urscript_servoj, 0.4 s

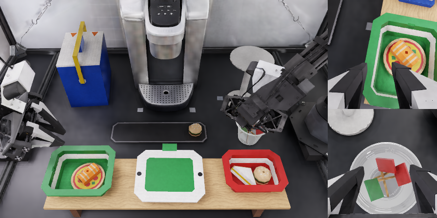R joints 22 8 34 -26 88 152, -5 -240 107, 62 -35 -70, -48 -88 2, 50. L joints -61 -29 53 53 57 -99, -140 231 190, 8 -72 -68, -98 -18 7, 27. Camera -497 0 668, 68 1 -74, 0 -100 -1
servoj([0.3926, 0.1319, 0.5987, -0.4575, 1.5285, 2.6571]) # right
rq_move(44) # right
servoj([-1.0660, -0.5127, 0.9320, 0.9263, 1.0008, -1.7283]) # left
rq_move(141) # left

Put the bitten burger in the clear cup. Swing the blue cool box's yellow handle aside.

servoj([0.3763, 0.1036, 0.5448, -0.5163, 1.4902, 2.4801]) # right
rq_move(39) # right
servoj([-0.4329, -0.7214, 0.7894, 0.4185, 1.1686, -1.3278]) # left
rq_move(138) # left
